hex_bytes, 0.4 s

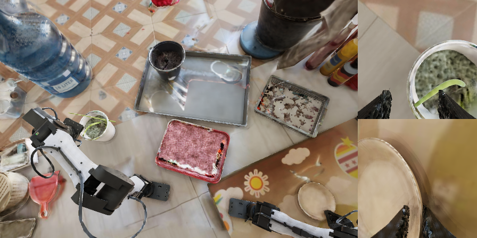R 522 873 -105, -3 78 63, 52 54 -66, 15. L -490 705 206, -32 91 27, 46 -10 88, 44. Camera 891, -8 94 34, 100 9 0

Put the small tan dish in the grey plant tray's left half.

8287C17B0808800801FFF800800800800800800895
